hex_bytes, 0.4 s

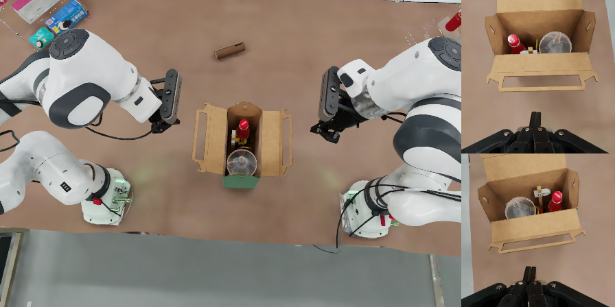R 244 699 262, -29 96 0, 18 5 98, 1. L -154 722 293, 33 94 -2, -6 0 -100, 0. Camera 1114, 1 96 26, 100 -1 0

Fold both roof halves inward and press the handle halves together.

7DD8068248058087C3FB57F97FC7FB800800800FF6
